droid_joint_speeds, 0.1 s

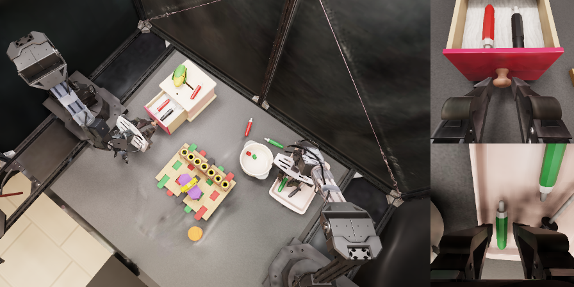R joints -52 17 27 9 58 26, 229 -249 18, -27 -3 -96, 11 -99 0, 24. L joints -16 -1 60 57 59 36, 99 252 55, 70 -7 -71, -11 -99 0, 24. Camera -63 -174 1107, 22 18 -96, 61 -79 -1

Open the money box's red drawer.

[0.00, 0.00, 0.00, 0.00, 0.00, 0.00, 0.68, 0.00, 0.00, 0.00, 0.00, 0.00, 0.00, 1.00]
